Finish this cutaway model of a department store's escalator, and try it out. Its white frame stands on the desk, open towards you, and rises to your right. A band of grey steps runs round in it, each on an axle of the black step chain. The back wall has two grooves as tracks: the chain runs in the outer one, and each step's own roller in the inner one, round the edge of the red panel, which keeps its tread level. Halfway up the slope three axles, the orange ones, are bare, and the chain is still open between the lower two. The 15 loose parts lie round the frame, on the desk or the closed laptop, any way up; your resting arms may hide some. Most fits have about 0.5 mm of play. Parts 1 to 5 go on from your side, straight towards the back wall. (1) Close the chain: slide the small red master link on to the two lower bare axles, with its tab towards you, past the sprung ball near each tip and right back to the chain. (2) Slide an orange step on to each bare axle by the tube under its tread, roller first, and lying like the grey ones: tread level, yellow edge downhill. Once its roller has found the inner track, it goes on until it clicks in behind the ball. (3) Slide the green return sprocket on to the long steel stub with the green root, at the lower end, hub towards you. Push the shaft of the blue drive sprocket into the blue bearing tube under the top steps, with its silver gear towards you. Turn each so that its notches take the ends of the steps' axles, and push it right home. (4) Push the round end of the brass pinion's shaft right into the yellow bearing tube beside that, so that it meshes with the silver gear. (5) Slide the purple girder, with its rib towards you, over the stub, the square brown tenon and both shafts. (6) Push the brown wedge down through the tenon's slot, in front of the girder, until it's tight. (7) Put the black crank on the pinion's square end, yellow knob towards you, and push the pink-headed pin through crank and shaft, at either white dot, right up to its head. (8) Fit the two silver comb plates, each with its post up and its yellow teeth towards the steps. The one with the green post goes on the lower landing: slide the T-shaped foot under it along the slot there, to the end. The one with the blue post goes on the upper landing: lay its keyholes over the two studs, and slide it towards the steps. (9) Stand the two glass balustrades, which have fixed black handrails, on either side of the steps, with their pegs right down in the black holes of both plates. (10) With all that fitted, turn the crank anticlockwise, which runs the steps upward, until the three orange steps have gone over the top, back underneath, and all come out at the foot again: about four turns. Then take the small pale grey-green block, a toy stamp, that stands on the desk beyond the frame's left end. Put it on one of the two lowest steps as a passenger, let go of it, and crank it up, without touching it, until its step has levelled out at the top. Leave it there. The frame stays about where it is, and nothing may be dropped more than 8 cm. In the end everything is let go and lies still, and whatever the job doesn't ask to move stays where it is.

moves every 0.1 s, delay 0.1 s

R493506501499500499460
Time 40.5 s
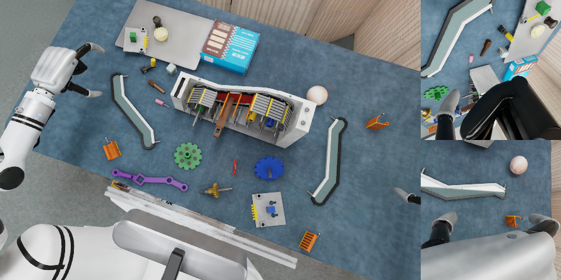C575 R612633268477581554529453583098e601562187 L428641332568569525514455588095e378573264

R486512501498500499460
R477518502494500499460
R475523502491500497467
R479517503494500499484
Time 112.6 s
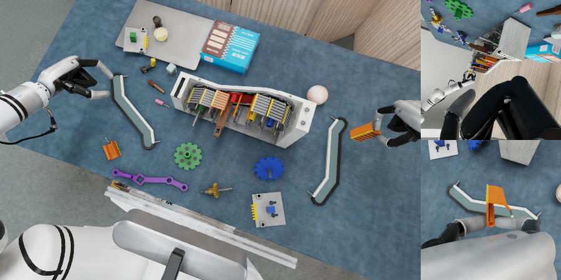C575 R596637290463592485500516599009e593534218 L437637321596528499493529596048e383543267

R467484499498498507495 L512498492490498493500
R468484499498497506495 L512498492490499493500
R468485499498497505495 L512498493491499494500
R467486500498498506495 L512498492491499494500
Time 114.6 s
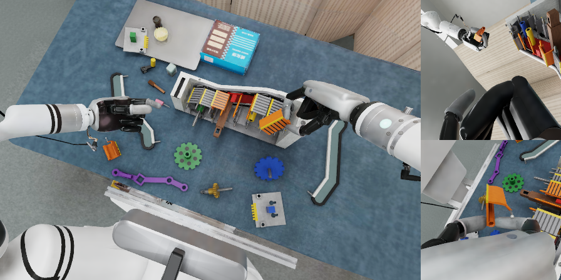C575 R538617290438572470486527595009e581519221 L469632303594471518518587546048e387544274

L528497482485498489500
L529497482485498489500
L530497482485498489500
L531496482485498489500
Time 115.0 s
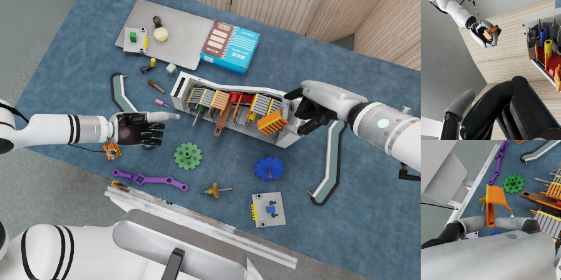C575 R537618290438572470486528595009e580518221 L480630297588461529531591528048e390551280

L532497481485498489500
L533497481485498489500
L523497488490498493500
L523497489491498493500
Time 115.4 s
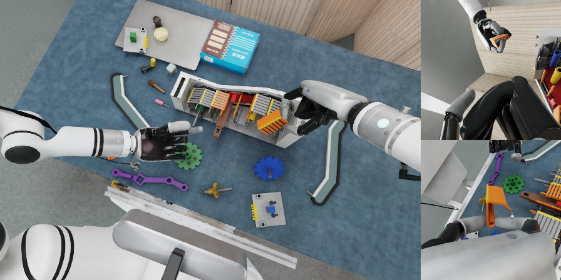C575 R537617290438572470486527595009e580518221 L492629291581456539543589512048e392561284

L528498486489497492500
L525498486490498493500
L525498487489498493500
L527498487489498493500
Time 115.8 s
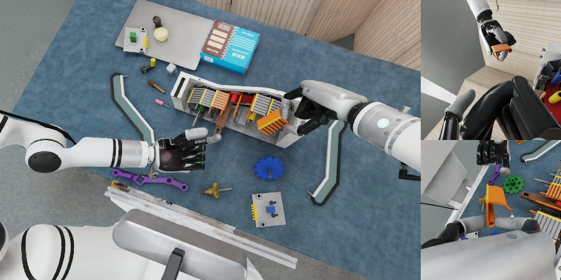C575 R537617290438572470486527595009e580518221 L502629286575454548552585502048e394571285

L526498487490498493500
L515499493494499496500
L512499495495499496500
L512499495495499496500
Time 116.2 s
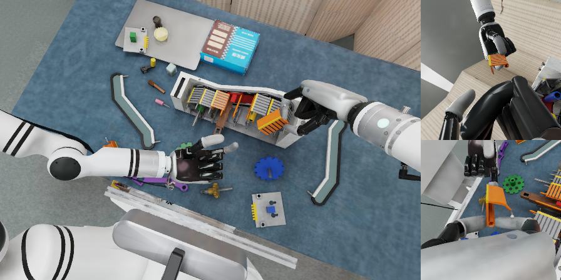C575 R537617290438572470486527595009e580518221 L510628283570453554558581495048e398579286

L513499493495499496500
L510500496496499497500
L509499497497499498500
L508499497498499498500
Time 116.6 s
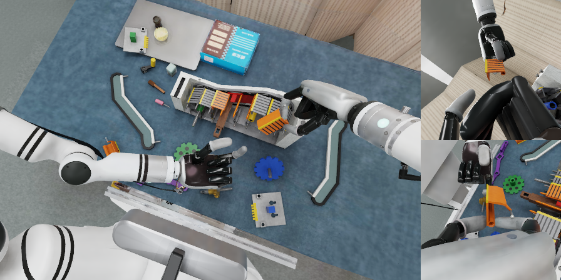C575 R537617290438572470486527595009e580518221 L514628281568453557562578491048e400584286

L508499497497499498500
L507500497497500498500
L507500497498500498500
L505500497
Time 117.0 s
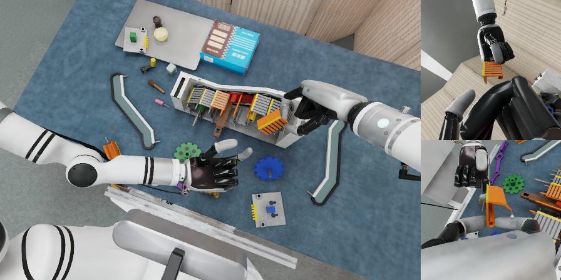C575 R537617290438572470486527595009e580518221 L517627279566453559564576489048e402587287

L502500499
hold
hold
L509493506500498500500
L518487512499497501500
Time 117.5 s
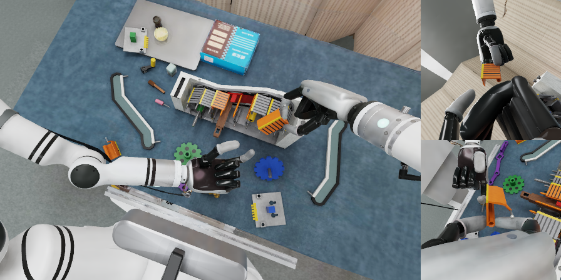C575 R537617290438572470486527595009e580518221 L518627280566453559564576490048e404587288

L519486512
L514491509
L510494508
L506497505
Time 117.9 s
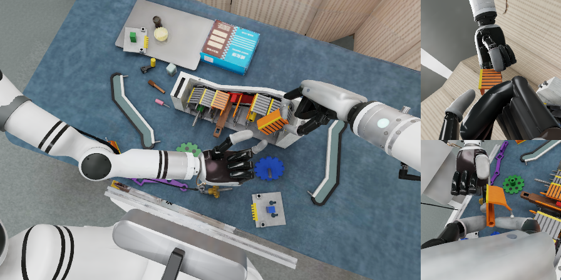C575 R537617290438572470486527595009e580518221 L524622284565454561564576489048e410584292

L505497504
L505497504
L505497505
L504498504
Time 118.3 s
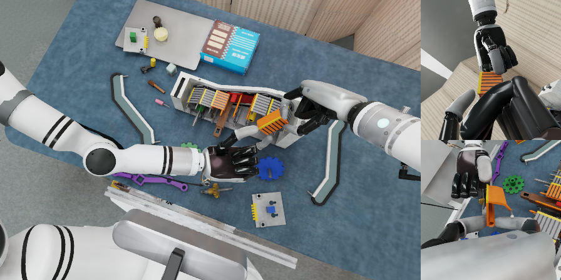C575 R537617290438572470486527595009e580518221 L526621286565454561564576489048e412582294

L505498504
L505498504
L504498504
L502499502
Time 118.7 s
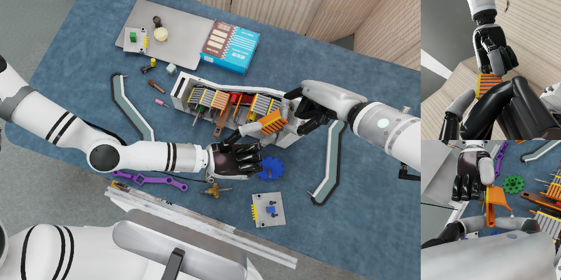C575 R537617290438572470486527595009e580518221 L528620287565454561564576489048e414581295

hold
hold
hold
L500500501501500500494
L501500501501500500494
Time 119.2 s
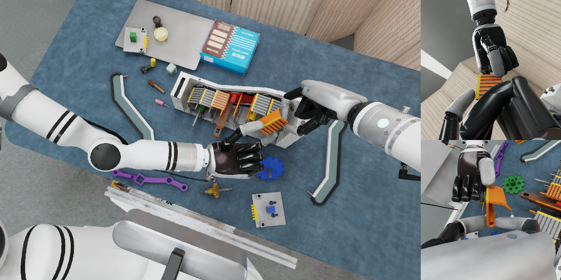C575 R537617290438572470486527595009e580518221 L528620287565454561564576489048e414581295

L501500501500500500492
L501499501500500500493
L500500501500500500460
L500500500500500500460
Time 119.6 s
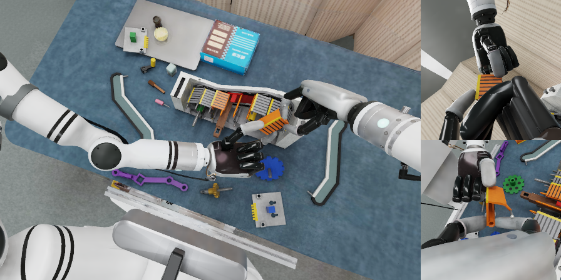C575 R537617290438572470486528595009e580518221 L529619288565454561564576490039e414580295

L500500500500500500466
L500500500500500500466
L500500500500500500466
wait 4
R500500501500500501525
R500500501500500501525
R500500500500500500515
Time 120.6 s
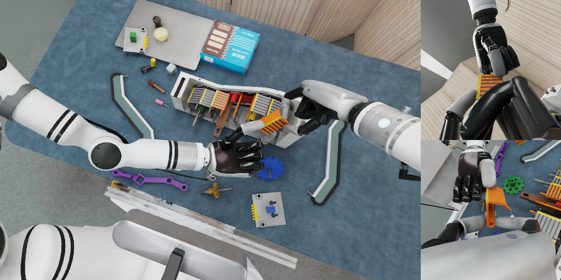C575 R537617290436571470485527595021e580518221 L529619288564454561564576490039e414580295

R502502499500500499505
R502501499
R502501500
hold
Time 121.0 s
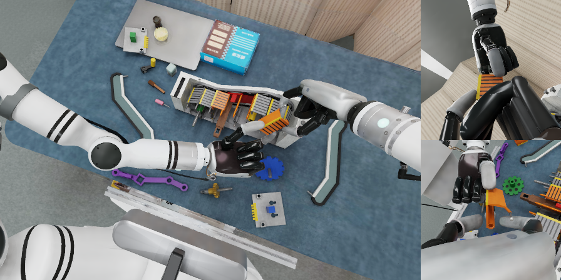C575 R537617290437571470485527595023e580518221 L529619288564454561564576490039e414580295

hold
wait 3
R502498500
R504495500
R508491500
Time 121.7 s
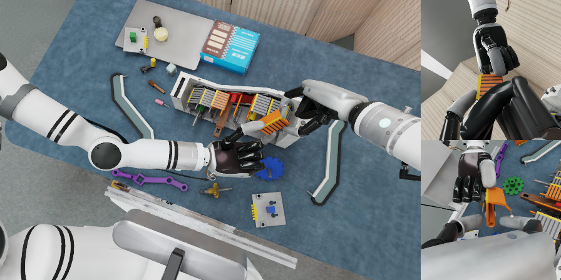C575 R538616290436571470486528595023e579517220 L529619288564454561564576490038e414580295

R511488500
R514486499
R515484499
R515484499
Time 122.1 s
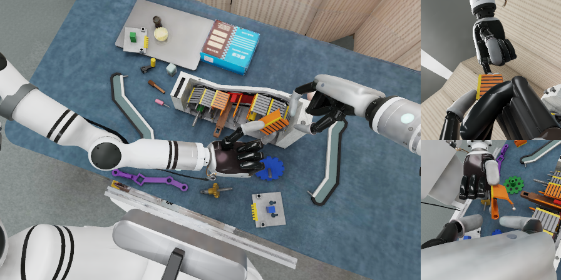C575 R543611290436571470486528595023e576514219 L529619288564454561564576490038e414580295

R514485499
R508492499
R502498500
hold
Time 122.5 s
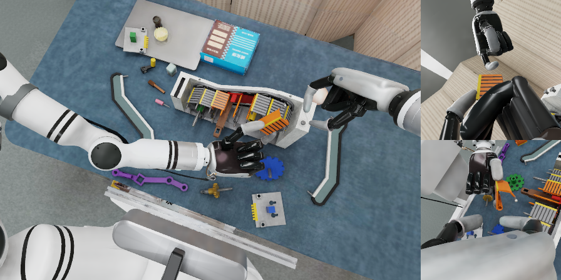C575 R546607290437572470486527595023e575512217 L529619288564454561564576490038e413582294

hold
R507497498501500499500 L496506501494497498490
R515495496503501498500 L491512502487494496490
R526502492507505496500 L490514501485493495490
R530510489509507496500 L491512501487494495490
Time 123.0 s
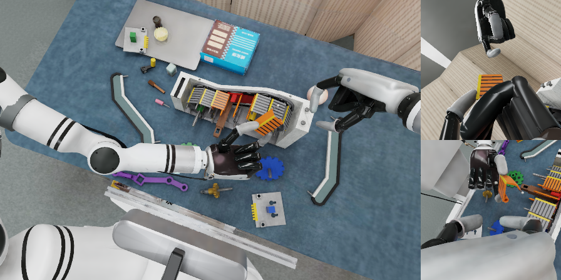C575 R552607289441576475487521597023e576513214 L526623288558461571568571484038e409588289

R524510490507508499500 L494508501490496496490
R524508491507508499500 L494508501491496496490
R526509489509508497500 L493508502490495495490
R527510489509509498500 L493509501490496496490
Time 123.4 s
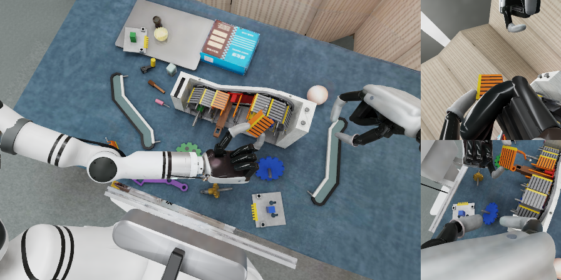C575 R564612285444583490496509599023e581515208 L523628289550469581574563478038e402597280

R527509490509509498500 L494508502490496496490
R529511489510508497500 L493509502490496496490
R527511488509508498500 L494508501492497496490
R527511488509508497500 L494507500492497495490
